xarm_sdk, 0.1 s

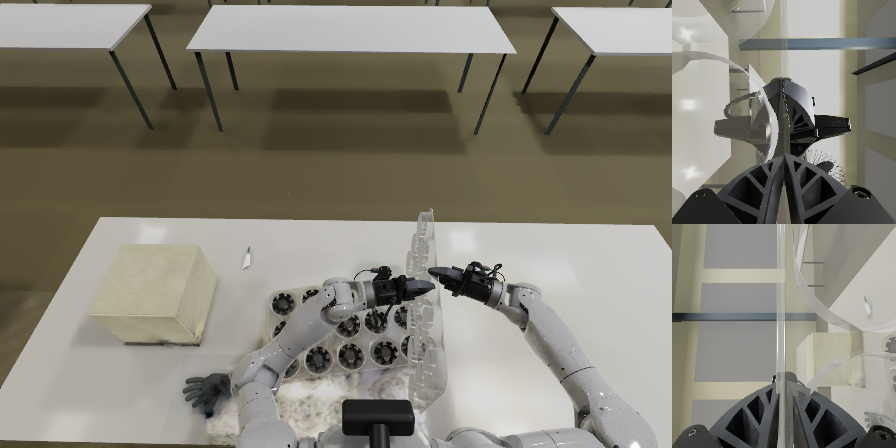R 453 -195 401, 40 92 0, 0 0 -100, 3. L 410 -185 402, 16 -99 0, 0 0 100, 8. Camera -44 69 1248, 62 1 -78, 2 -100 0
right.set_servo_cartesian([452.8, -194.9, 401.4, -89.8, 0.2, -23.4])
right.set_gripper_position(32)
left.set_servo_cartesian([410.0, -184.8, 402.2, 89.8, -0.1, 9.3])
left.set_gripper_position(84)

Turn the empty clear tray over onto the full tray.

right.set_servo_cartesian([452.8, -194.9, 401.1, -89.8, 0.2, -23.4])
right.set_gripper_position(0)
left.set_servo_cartesian([410.9, -185.7, 401.0, 90.0, 0.4, 9.4])
left.set_gripper_position(0)
